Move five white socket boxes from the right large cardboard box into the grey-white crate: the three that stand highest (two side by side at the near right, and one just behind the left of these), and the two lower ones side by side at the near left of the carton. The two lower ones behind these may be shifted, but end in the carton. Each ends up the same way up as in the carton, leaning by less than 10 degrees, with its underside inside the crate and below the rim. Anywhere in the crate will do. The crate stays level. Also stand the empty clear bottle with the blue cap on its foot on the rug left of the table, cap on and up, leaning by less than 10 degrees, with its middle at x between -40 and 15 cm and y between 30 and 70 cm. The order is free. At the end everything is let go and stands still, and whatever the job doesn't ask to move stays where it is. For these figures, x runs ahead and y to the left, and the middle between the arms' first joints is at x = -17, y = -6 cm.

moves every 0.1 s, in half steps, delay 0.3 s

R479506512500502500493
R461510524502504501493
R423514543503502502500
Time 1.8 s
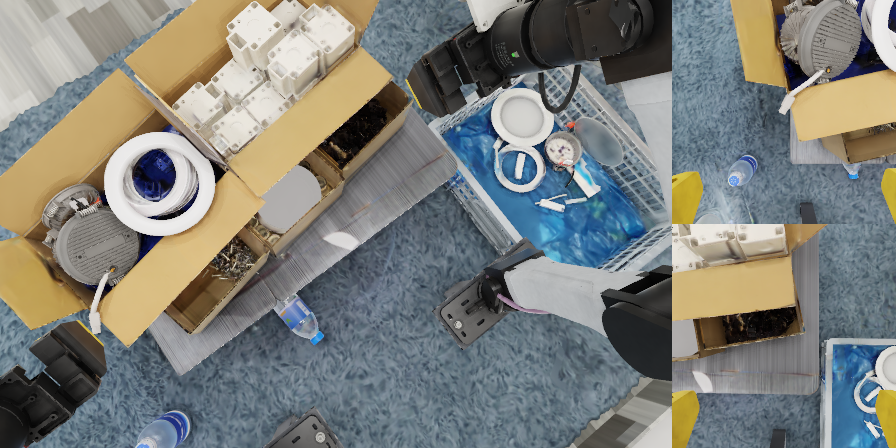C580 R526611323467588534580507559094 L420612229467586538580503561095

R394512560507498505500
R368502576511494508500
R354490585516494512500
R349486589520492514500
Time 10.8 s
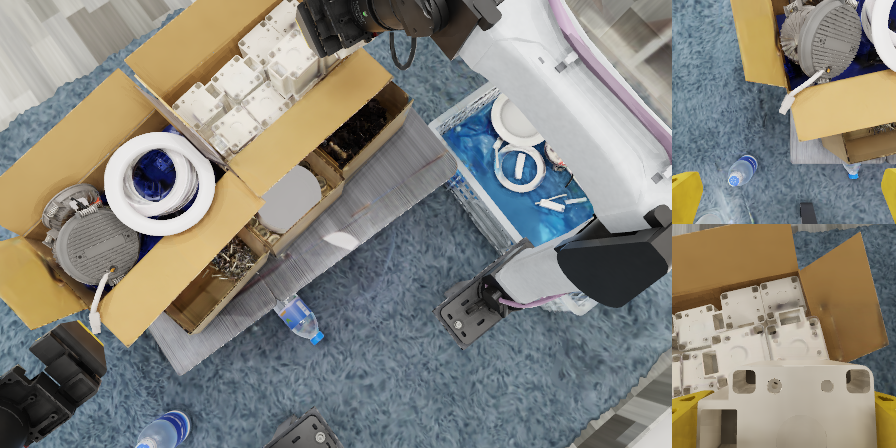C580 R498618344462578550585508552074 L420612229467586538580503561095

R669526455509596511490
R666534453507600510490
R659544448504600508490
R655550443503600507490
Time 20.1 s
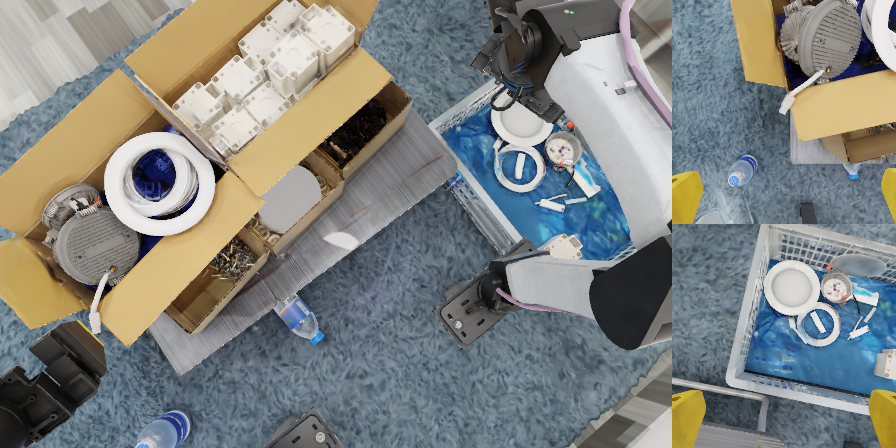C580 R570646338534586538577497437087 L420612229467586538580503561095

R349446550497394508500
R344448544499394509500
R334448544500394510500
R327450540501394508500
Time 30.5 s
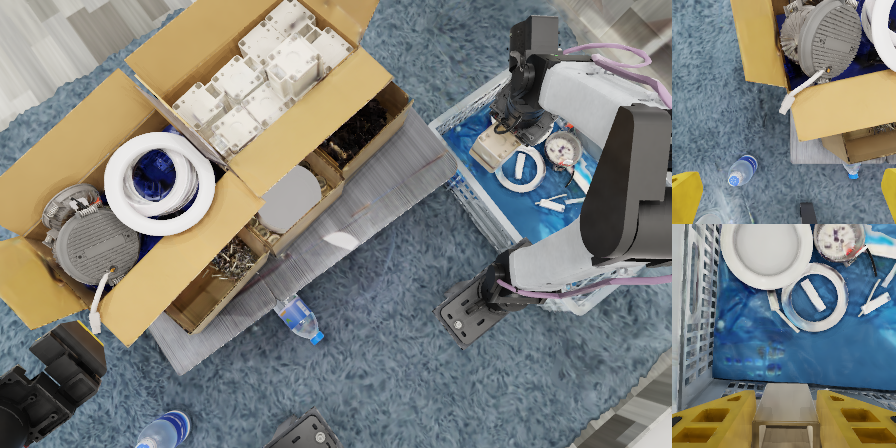C580 R586686335528594519565496425032 L420612229467586538580503561095

R517584552525510493490
R517586549525510493490
R517586549523508495490
R515586548523508495490
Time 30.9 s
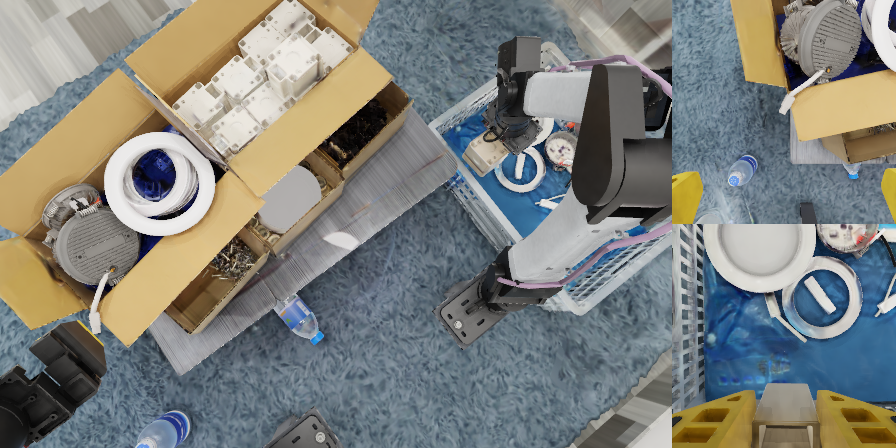C580 R588702337530594519560497420032 L420612229467586538580503561095

R514586546523508495490
R514586546523508495490
R510580549523508495490
R506570553523506495490
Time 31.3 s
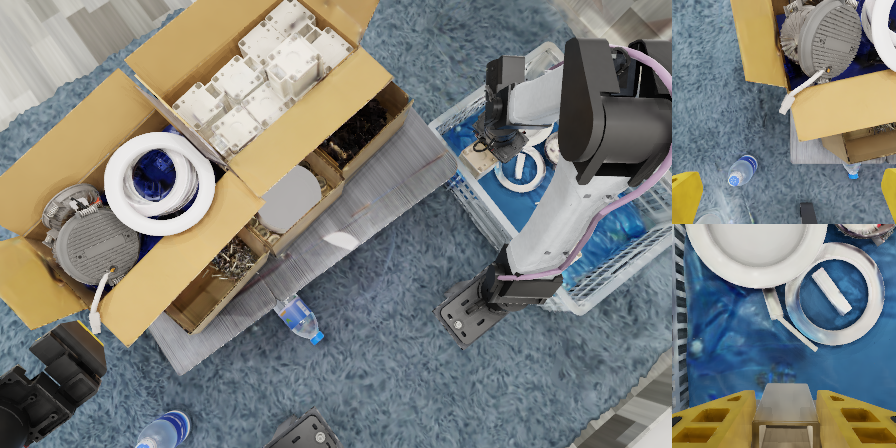C580 R588715337530593519559497420032 L420612229467586538580503561095

R506556558526506494490
R507548556525506493490
R507540549523506495490
R508536540519506494490
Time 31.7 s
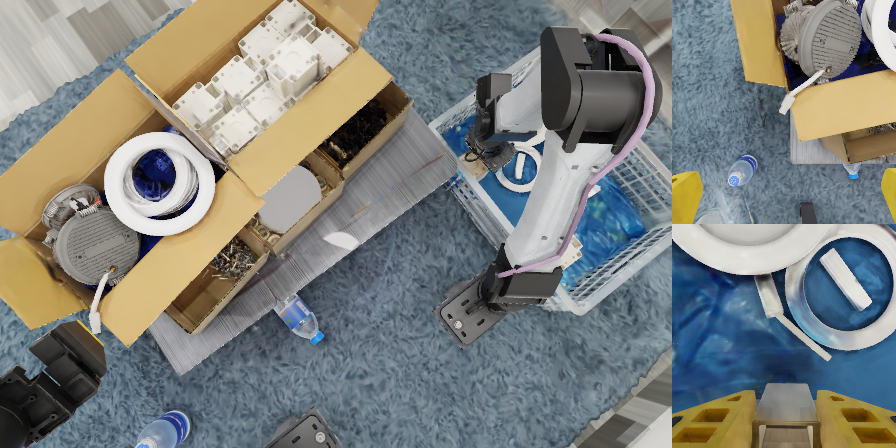C580 R588728337530594518559497419032 L420612229467586538580503561095

R510526534519506494490
R510518531519506494490
R511514530516506494490
R510514527516506494490
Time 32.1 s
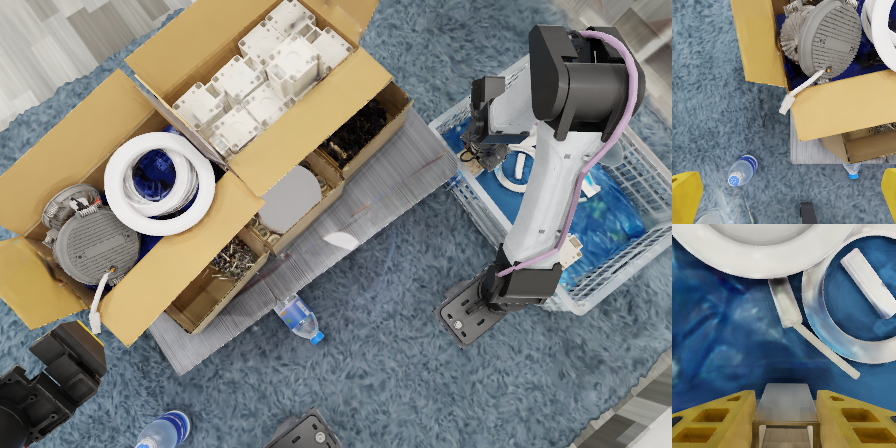C580 R587732340530593521558499419032 L420612229467586538580503561095

R509514526516506494490
R510514524515506493490
R507510525513504495490
R506502526514502498490
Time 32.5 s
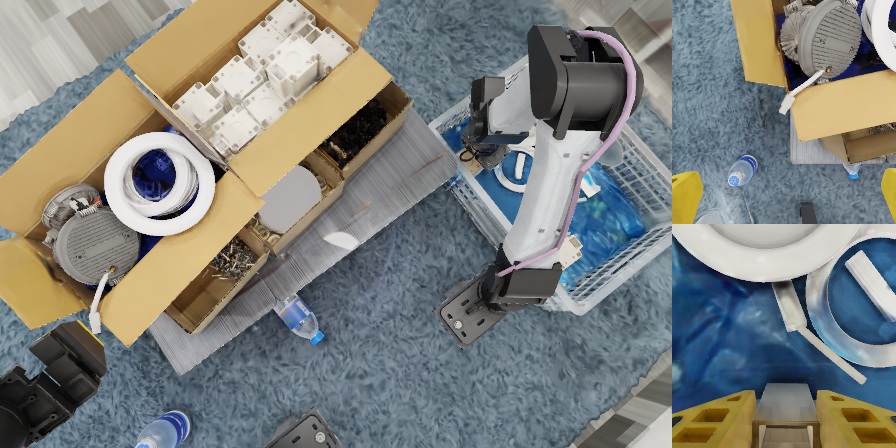C580 R587733340530593522558500419032 L420612229467586538580503561095

R503496527514502498490
R502496521510502500490
R502498511
hold
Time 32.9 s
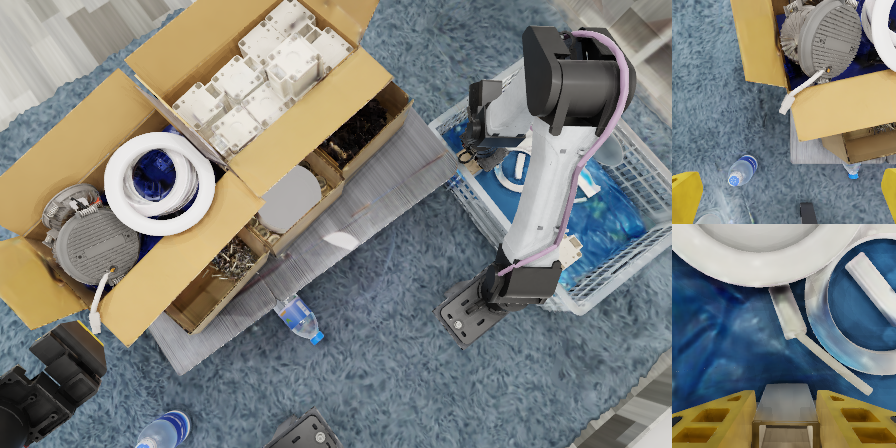C580 R589734341533591524557501418032 L420612229467586538580503561095

hold
R499502494
R499502494
R499502494
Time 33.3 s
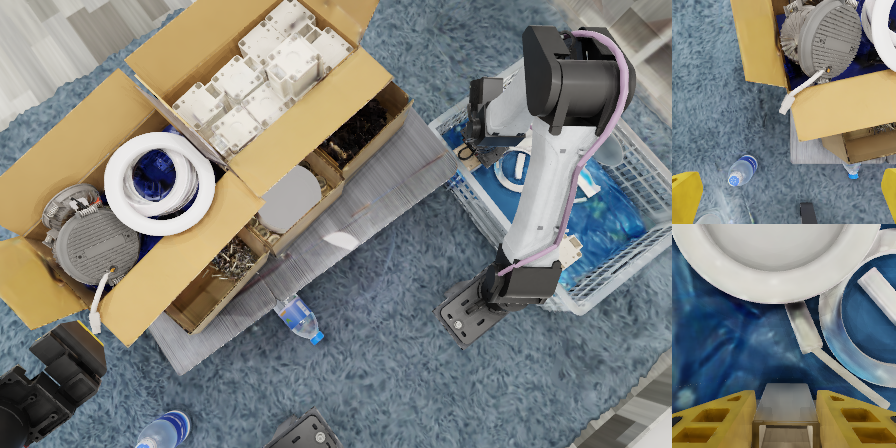C580 R589734344534590528556504417032 L420612229467586538580503561095

R499502494
R499502494
R499502494
R499502494
R501502496
R500502497500498500525
R500502497500498500525
R498502499500498500522
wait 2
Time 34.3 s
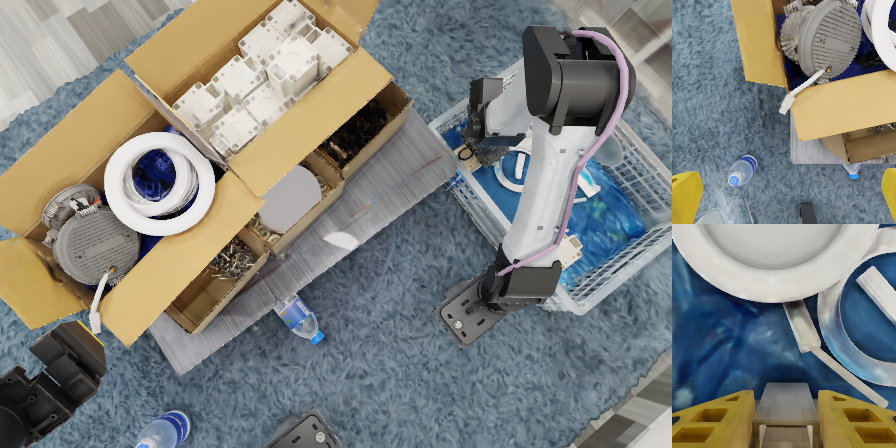C580 R589734344534590527556504417044 L420612229467586538580503561095

hold
hold
hold
hold
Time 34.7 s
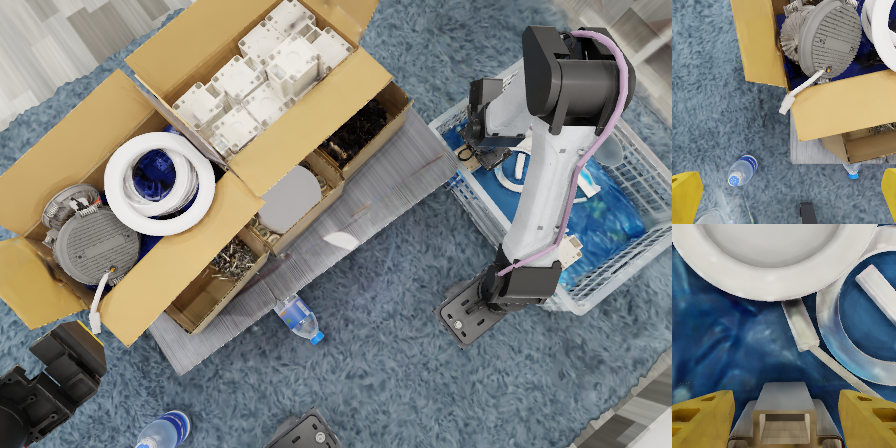C580 R589734343534590527556504417055 L420612229467586538580503561095

hold
hold
R500484500
R499470502
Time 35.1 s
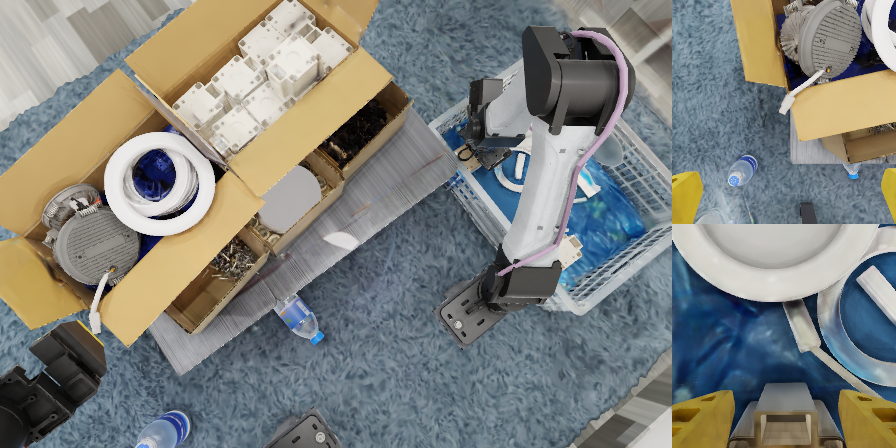C580 R589734344534590527556504417055 L420612229467586538580503561095

R499444504
R499416512504500501500
R498382520507498500500
R497368518504496501500
R489350509500486500500
R480340498497478500500
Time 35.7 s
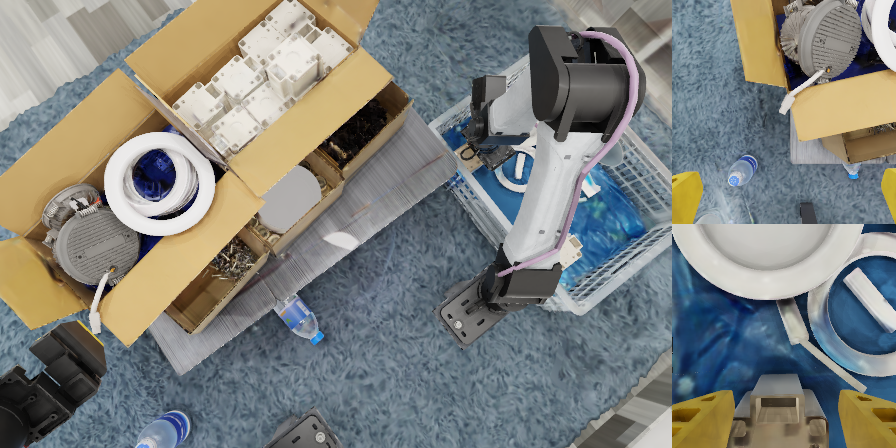C580 R589728343534590527557503418055 L420612229467586538580503561095

R461332490493466500500
R444332485490456500500
R425340481486446500500
R414340486487438501500
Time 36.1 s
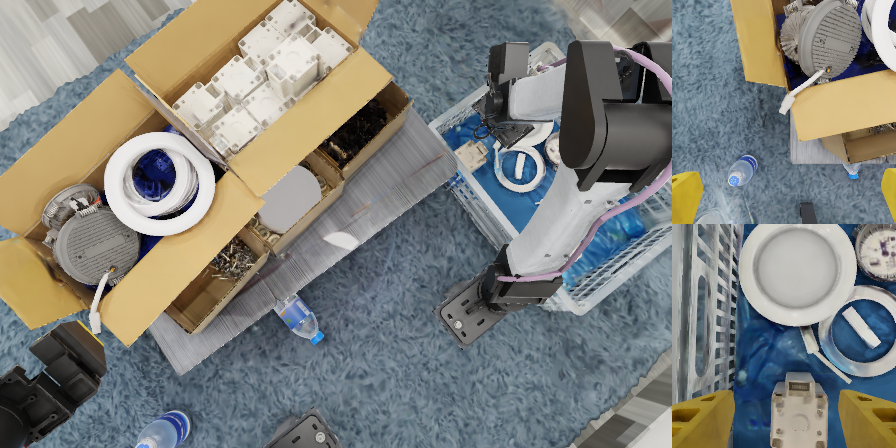C580 R588703348532588534561508421055 L420612229467586538580503561095

R401344484487430501500
R395348479488426499500
R382356476488420499500
R376362474491416499500
